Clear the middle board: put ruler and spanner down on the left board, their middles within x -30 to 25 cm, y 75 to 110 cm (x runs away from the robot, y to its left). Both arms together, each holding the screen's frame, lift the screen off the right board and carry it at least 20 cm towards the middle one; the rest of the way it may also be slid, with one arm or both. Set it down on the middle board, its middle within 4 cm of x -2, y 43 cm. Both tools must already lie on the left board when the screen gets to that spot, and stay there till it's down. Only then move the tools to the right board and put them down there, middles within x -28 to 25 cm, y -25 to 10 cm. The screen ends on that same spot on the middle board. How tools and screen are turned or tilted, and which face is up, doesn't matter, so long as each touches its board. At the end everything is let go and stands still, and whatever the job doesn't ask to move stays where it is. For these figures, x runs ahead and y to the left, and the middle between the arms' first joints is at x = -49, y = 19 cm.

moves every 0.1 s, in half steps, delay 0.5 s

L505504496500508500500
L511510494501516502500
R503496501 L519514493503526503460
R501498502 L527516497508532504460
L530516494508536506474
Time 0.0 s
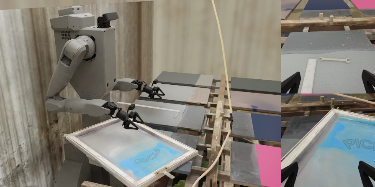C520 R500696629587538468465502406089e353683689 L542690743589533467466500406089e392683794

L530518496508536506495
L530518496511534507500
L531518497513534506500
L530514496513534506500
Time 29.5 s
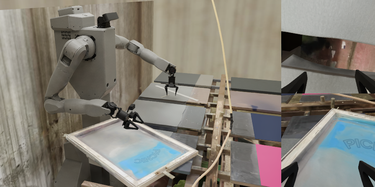C520 R500696629587538469465502406089e352683685 L564709799497598481402501520070e479622865

R493476475503504516500 L483496428503530497500
R496484482504502511500 L481496424501528496500
R495488485503502509500 L480496426501528497500
R495490485503502508500e508504474 L479496429503530497500
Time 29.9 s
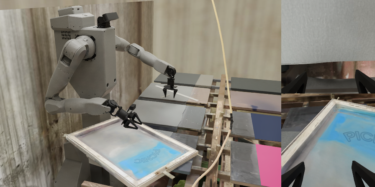C520 R498695628581551470464502407070e354684684 L558710786494599485408500539070e481628861

R498490488502502506500e503502473 L482496426502530495500
R496494489502500506500 L480496424501528496500
R496492489 L480496426501528497500
R496494489499500504500 L481496428503530497500
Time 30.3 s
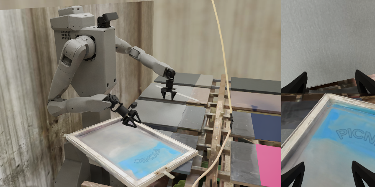C520 R496692624574560470462501408070e359686681 L554710773493599489418500557070e484634856

R493494487499502504500e478488419 L482494426502530495500
R496494489500500506500 L480494424501530496500
R496494489 L480494426501530496500
R495492485500500506500 L481496428501528496500
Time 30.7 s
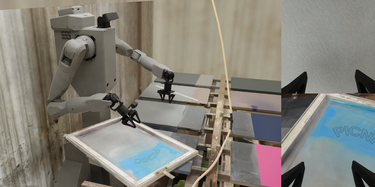C520 R496691623573563471461503408070e358686674 L549710760493600493432500573070e488640849

R490494484503502508500e486480418 L480496426500528494500
R490490478499502509500e488476413 L480494426500530494500
R489490470499502509500 L478494427501530496500e531508457
R489490468503504508500 L478494427501528496500e535504456
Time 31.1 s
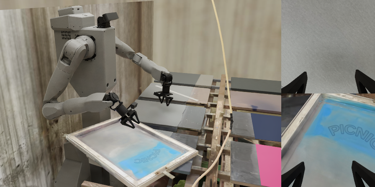C520 R494690619570565469459501409070e355683661 L545710747494600497449500586070e492645841

R481492460503506508500 L485490429500528494500
R477492447501506510500e487466426 L489488427499528492500
R474496444501508510500e484464431 L482492426500530494500
R472498440501508508500 L476496426500530494500e531502451
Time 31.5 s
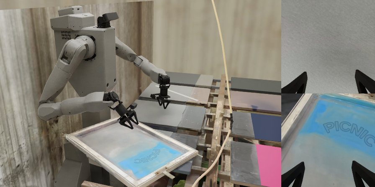C520 R492690615565569469456501410070e353680648 L540711734496600499467500594070e496650833

R469502437500510506500 L478496427498530494500e533496450
R468510446503510508500e475468460 L487490428497528492500
R467512448502508506500e469456447 L492488429499528492500
R468508439499508504500 L482494426500528494500
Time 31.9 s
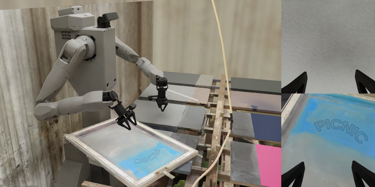C520 R488688607560574469452502412070e352676638 L536710721500600500487500599070e501651824

R466510436497510503500 L476498426499528496500e531494444
R470516445501510502500e468454458 L479498429498530494500e532488446
R471518449500510500500e464442447 L490488429497530492500
R466518440499508503500e465440449 L491486427497528492500
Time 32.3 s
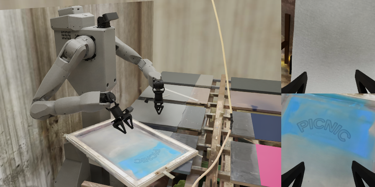C520 R483689596555576466446502416070e348671631 L532709708505600499508501600070e506652815

R464516434496510501500 L482494426496528495500
R467520444497510499500 L474500427496528495500e522492441
R471524449497510497500e476466485 L477498430498528494500e524486443
R469530449497510497500e476466485 L483492429497530492500
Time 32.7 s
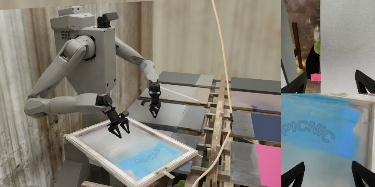C520 R477691585552576462440502420070e343664624 L527710695507600498529500596070e510652804

R469530447495508498500 L490486425495528493500
R470528447494508496500 L483492428496528495500
R480520467497506497500 L484500455497516499500
R484518474497506497500 L487498462497514497500
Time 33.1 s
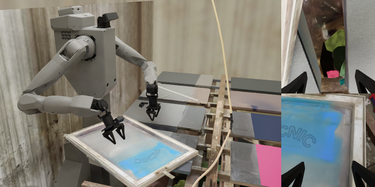C520 R471693572551574455433501425070e338656619 L521711683508600496548500588070e514652793

R485520476496504495500 L491498463499516496500e514484467
R484522474497504497500 L493500462499516496500e517480464
R485518482497504499500e499516522 L494492466497512497500
R491514486e501522525 L498490475499508496500
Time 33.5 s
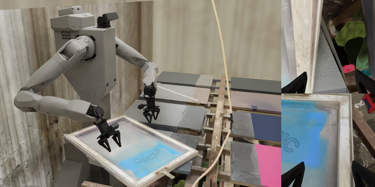C520 R466699563550571451430499428070e334653618 L518709669510599491562501578070e516651784

R492516488499504496500 L498496482499508498500
R493514486 L498500484499508498500
R495510487497502497500 L496500482499506498500e515478482
R499506492 L498500488e518474485
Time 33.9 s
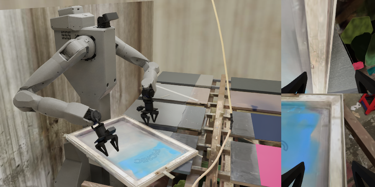C520 R463702559550569447429499430070e333653620 L516709664510599489570501572070e518649779

R497508492497502499500 L505496490
R495510493497502499500e504516518 L510496492
R495514493499502496500e503518520 L502504495
R497510497 L501504496
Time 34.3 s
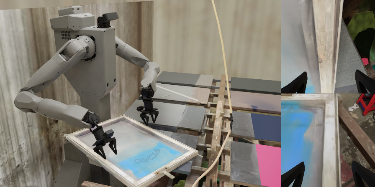C520 R462704556551567446427499431070e333655623 L515710661511599488574500568070e519648776

R499506496 L499502496
Le506492498
Le506492498
L503498497
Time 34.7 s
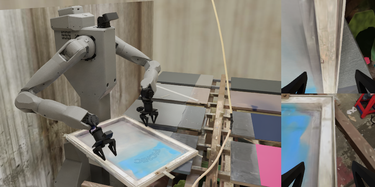C520 R461706554551565444427499432070e333656624 L516710660511599488574500567070e520646774

L502496495
L501498497
hold
hold
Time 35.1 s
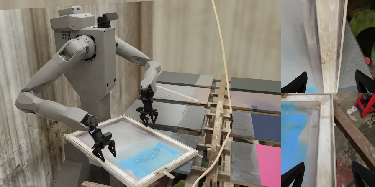C520 R461706554551565444426500433070e333657626 L515711660511599488574500567070e520645774

hold
hold
hold
R498510507 L496510506
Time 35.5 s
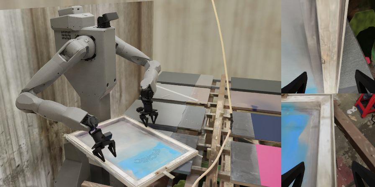C520 R461706554551565444426500433070e333657626 L515710660511599488574500568070e521645774

R496520512 L489520512
R495534510 L489532512
R494540506 L491536512
R494538502 L493534509
R498524501e507516514 L498526507
R499516498e507516514 L499520504
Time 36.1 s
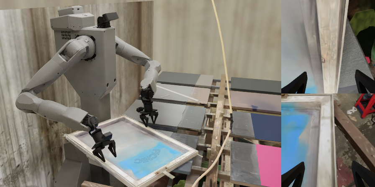C520 R461707555552564443426500432070e333658626 L515711660512598487573500568070e520645774

R501516502 L499518503
R500516500 L497518503
R500516500 L497518503
R497510499 L496514501e489516504
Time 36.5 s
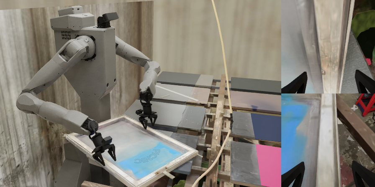C520 R460715556552564444427500432070e334659628 L514716661512599487574500568070e519647775

R498510501 L496512501e488516502
R501512502 L492514503
R501510502500500500460 L494510502500500500460
R500504500500500500460 L497506503500500500460
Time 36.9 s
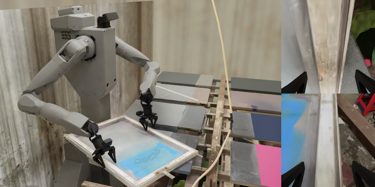C520 R460717556552564444426500432070e335660629 L515718661512598487573500568070e518648775

R500500500500500500460 L496504501501500502460
R500500500500500500463 L499504503502500499464
R500500500500500500463 L499504504502500499463
R500500500500500500463 L499504504502500499463
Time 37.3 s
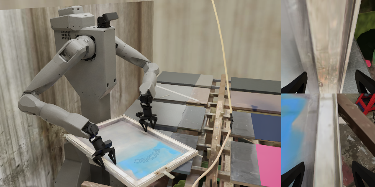C520 R460720556552565444426500432056e335661629 L515720661512598487573500568056e517650775

L499504504
hold
hold
hold
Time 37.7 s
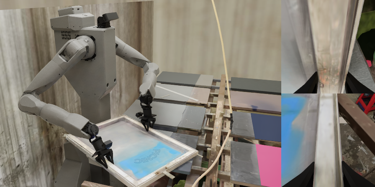C520 R460719556552565444426500432037e335661629 L514720661512598487573501568038e517650775

R500486500 L501490502
R500474500 L501476502
R499452503497500499490 L501454502497500499490
R504424501494500496490 L501436497
R515410501494498494490 L510420499494498494490
R531400497490496491490 L520414502491496493490
R548414509490492491490e514510497 L523426517491492493490
R557432524494490494490e522516496 L520444538494490496490
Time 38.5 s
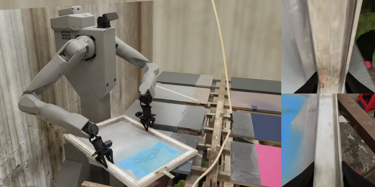C520 R459719557551567445426500432037e334660629 L512719663510599489573500568038e517649776

R565450532494488496490 L520460550495488498490
R568456535494488494490 L523464551494488496490
R571456532494488494490 L526468548494488496490
R570456530494488494490 L525470546494488496490
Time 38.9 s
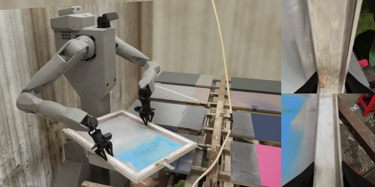C520 R462706559553565445428500431037e333660629 L513708666513598487571500570038e519647781

R569460533494488496490 L524476549494488496490
R567464533494488496490 L524478549494488496490
R566466536494488496490 L526480548495488498490
R566466536494488494490 L525480546494488496490
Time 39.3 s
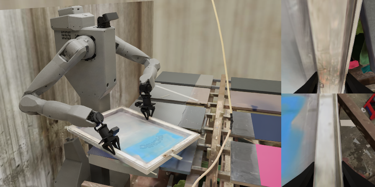C520 R472704567557565450434501425037e338662628 L515705678514598489566499575038e520644792

R566466536494490494490 L525480546494490496490
R566466536494490494490 L527480546494490496490
R567468538494490496490 L527480546496490495490
R564468537494490496490 L527480546496490495490
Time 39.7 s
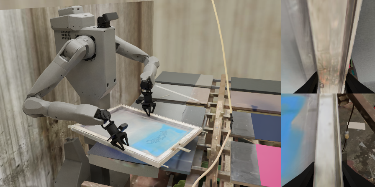C520 R483703576561565454440501420037e344665625 L517704689514598490560499580038e518642803

R563468539495490493490 L527480546494490496490
R562468542495490493490 L529480545496490495490
R562470542495492493490 L529482545496490495490
R562470544496492495490 L529482547495492498490e478486552
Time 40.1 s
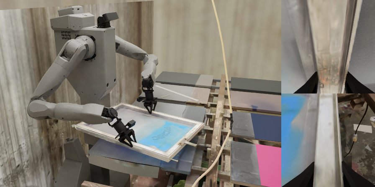C520 R494703585564564458445500416037e352668623 L520704700515598491554499584038e516640813

R562468544495492493490e551512488 L530482549494492496490e476486553
R561468546495492493490e550508486 L528482548494492496490
R558468543495492493490 L527482546496492495490
R558468543496492495490 L529480545496492495490
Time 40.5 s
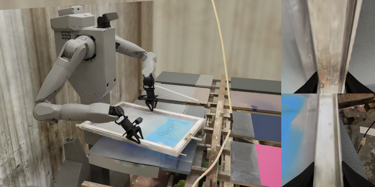C520 R504703594567564463451500413037e360671622 L523704711516598492549499587038e513637823

R558466545495492493490 L531480546496492495490
R558468549495492493490 L532480548496492495490
R556470550495494493490 L531482551496494495490
R554472551496494495490 L533482550496494495490
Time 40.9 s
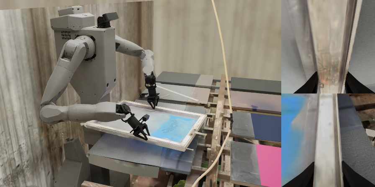C520 R514703604569564466455500410037e368675622 L526704722516598493544499590038e508634833

R554470551496494495490e552512509 L533480550496494495490
R552470551496494495490e551512507 L533480550496494495490
R552468551497496492490 L533480550496494495490
R551470554497496492490 L535478549498496494490
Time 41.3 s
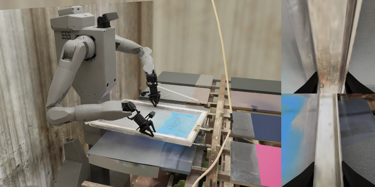C520 R523702614570564469460500408037e377678624 L529704732517598493540500592038e504629841

R550472557497496492490 L533480552498496494490e469476539
R549470555497496492490 L533482552496496495490e467476537
R547470555496496495490 L530486553496496495490
R544474557496496495490 L526486556497496497490
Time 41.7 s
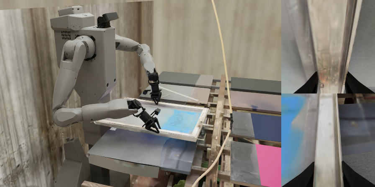C520 R532702625571564472464500407037e386681627 L533704744517598494536500593038e499624850

R542472559498496494490 L531482557497496497490
R544470557497498492490 L535480556498496494490
R542472559498498494490 L535482557498496494490
R540472560498498494490 L533484558496498495490
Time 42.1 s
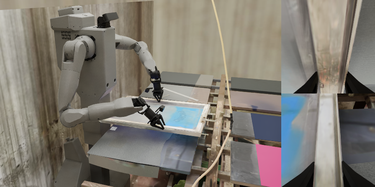C520 R539702637573564474467500406037e394684633 L537704755517598494533500594038e493619857

R537474561498498494490 L532486559
R537478561498498494490e535514557 L532486561499498496490
R535484562e531514563 L532490561
R530490568 L532496559
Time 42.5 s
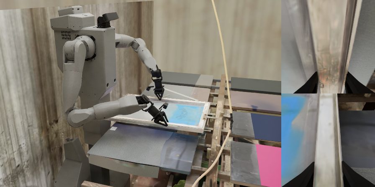C520 R546702649573564476469500405037e401686639 L540704767517598495531500595038e488613863

R526498561 L530504560
R525504559 L525510559499498498490
R523516547499500498490e514506552 L523522547
R518520534e509506550 L520528533
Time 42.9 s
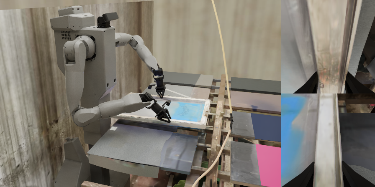C520 R551702661574564477470500404037e408688648 L544704780517598495529500596038e483607867

R511512524 L518516515
R507512508 L518512502499500498490
R508508499499502496490 L519512493
R509502495e500502519 L519510489
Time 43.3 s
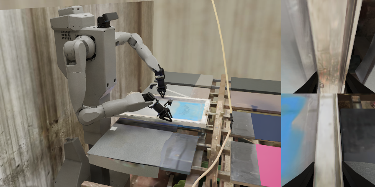C520 R555708673573564478471500404037e411690657 L547710792516599495529500596038e479605870

R509498497e499502522 L516508490
R507496502 L516504492
R508492499 L516500492
R509490497499502496490 L516498492
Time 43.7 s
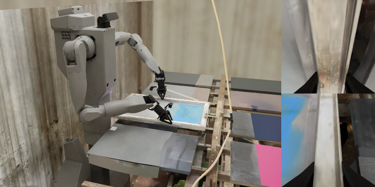C520 R555715677572566478471500404037e411691662 L547716795515599496529500596038e479606869

R507494495 L514498491497500499490
R506496498 L514500491
R506496498e501502515 L512502492
R505500496e500502517 L510504492
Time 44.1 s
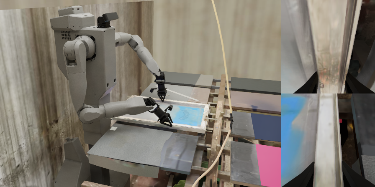C520 R555719677572566478471500404037e411691664 L547719795515599496529500596038e480608868

R500500500500500500490 L500500500500500500490
R500500500 L500500500
hold
hold
